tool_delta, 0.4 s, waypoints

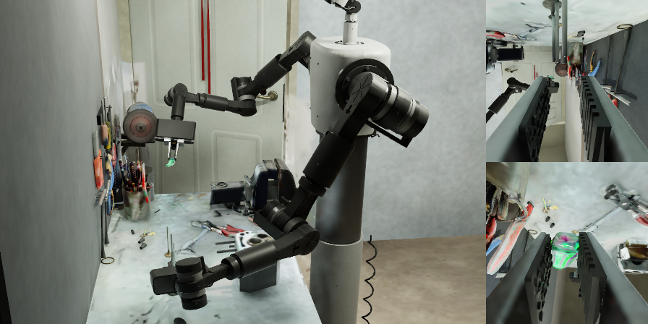R -257 705 1989, -6 71 -71, 100 10 2, 17. L -182 789 1348, -27 24 93, -96 0 -28, 20. Camera 909, 0 34 94, 100 0 0

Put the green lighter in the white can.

R502501500500500417483 L502499501500501500501
